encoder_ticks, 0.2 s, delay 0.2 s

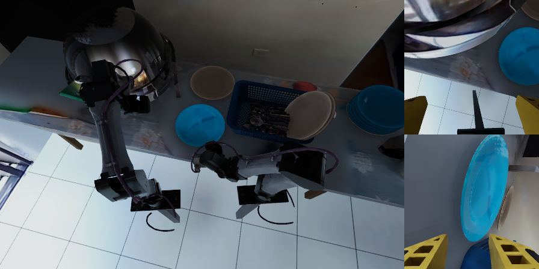R joints 67 75 20 7 39 -54, 204 -18 64, 79 23 -58, 55 16 82, 40. L joints 12 78 98 -84 7 11, 277 270 310, 45 -3 -89, -1 -100 2, 93. Camera -186 26 934, 47 -1 -88, -5 -100 -2
2813,2902,2273,2125,2496,1429,40,2188,2937,3163,1091,2126,2176,93

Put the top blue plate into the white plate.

2803,2959,2250,2255,2518,1401,40,2188,2937,3163,1091,2126,2176,93
